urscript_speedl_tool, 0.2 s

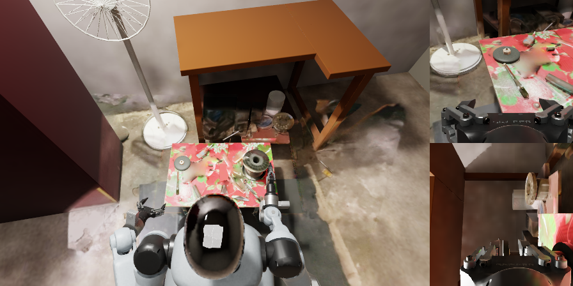R 284 1184 625, 10 0 100, 1 100 -1, 29. L -331 1172 421, 24 59 77, 96 -1 -29, 102. Camera 1293, -2 83 55, 100 2 0

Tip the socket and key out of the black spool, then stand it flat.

speedl(in_tool([0.048, -0.023, -0.170, 0.00, 0.00, 0.00]), a=5) # right
rq_move(179) # right
speedl(in_tool([0.000, 0.000, 0.000, 0.00, 0.00, 0.00]), a=5) # left
rq_move(0) # left
